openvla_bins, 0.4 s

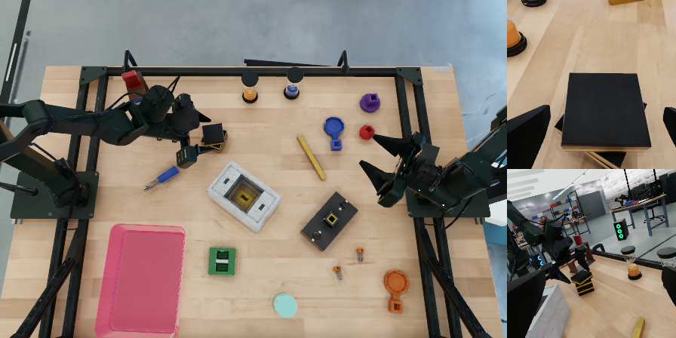R 255 -38 775, -84 -52 13, 51 -69 52, 80. L -121 -91 951, 78 8 62, 15 94 -30, 79. Camera 932, -1 -31 -95

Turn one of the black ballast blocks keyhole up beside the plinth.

128 128 128 128 128 128 255 132 129 132 128 128 128 255
